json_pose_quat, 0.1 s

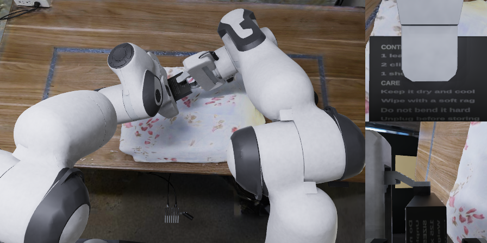R 523 -12 219, -34 86 -38, 13 -35 -93, 51. L 503 37 203, 14 -35 -93, -93 -37 0, 69. Camera 59 -17 1115, 35 1 -93, 3 -100 1
{"right": {"position": [0.523, -0.012, 0.219], "rotation": [0.548, -0.815, -0.154, 0.107], "gripper": 0.051}, "left": {"position": [0.503, 0.037, 0.203], "rotation": [0.106, 0.813, -0.549, 0.160], "gripper": 0.069}}

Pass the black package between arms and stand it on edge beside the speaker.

{"right": {"position": [0.523, -0.012, 0.220], "rotation": [0.549, -0.815, -0.154, 0.107], "gripper": 0.052}, "left": {"position": [0.504, 0.036, 0.203], "gripper": 0.065}}
